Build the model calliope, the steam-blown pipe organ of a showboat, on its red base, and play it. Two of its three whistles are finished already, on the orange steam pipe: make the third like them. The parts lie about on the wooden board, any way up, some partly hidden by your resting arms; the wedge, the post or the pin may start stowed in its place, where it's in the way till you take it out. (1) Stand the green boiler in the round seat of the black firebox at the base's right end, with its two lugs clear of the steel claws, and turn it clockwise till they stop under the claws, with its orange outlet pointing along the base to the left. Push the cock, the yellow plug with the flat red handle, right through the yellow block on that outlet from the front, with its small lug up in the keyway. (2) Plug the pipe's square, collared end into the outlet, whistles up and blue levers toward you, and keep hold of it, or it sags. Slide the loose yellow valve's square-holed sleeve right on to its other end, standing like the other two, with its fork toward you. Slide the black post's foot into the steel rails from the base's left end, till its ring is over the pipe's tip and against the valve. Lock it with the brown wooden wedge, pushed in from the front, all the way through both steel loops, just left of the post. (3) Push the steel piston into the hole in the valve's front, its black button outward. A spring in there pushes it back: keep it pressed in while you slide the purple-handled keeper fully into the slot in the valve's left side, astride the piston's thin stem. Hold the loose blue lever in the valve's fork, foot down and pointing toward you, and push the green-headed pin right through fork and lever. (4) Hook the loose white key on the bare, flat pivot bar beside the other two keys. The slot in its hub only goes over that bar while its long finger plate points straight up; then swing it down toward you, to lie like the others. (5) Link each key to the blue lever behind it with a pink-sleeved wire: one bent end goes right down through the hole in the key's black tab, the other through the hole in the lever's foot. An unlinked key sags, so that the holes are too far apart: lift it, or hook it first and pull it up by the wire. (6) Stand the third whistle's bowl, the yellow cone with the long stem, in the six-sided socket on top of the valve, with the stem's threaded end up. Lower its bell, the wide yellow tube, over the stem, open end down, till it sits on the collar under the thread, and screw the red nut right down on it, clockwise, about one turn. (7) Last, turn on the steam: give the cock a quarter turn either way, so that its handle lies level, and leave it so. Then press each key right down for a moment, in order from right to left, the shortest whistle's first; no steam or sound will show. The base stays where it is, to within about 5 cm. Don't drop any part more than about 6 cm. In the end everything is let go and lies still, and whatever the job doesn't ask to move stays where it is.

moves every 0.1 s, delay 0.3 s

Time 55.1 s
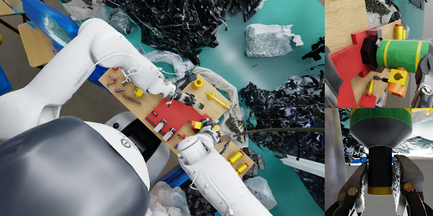C585 R560689247553579533444503583029e551575186 L546710272587538469526411463099e459615305

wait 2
R501503498
R501506497500500499490
R500507496
R498506497
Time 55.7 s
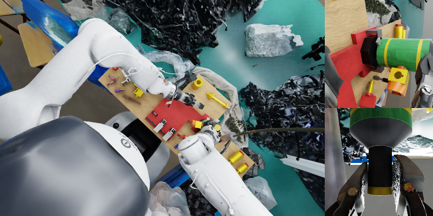C585 R560688247553578533445502583029e551575187 L546710272587538469526411463099e459615305

R499506498
R499506498
R500505499
R500505500
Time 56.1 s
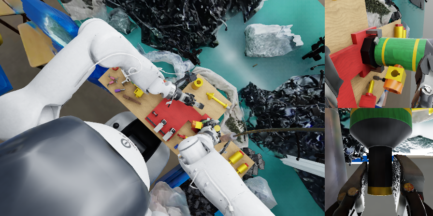C585 R560690246553578533445503583029e552576188 L546710272587538469526411463099e459615305

R501506499
R501504499
hold
R500502499
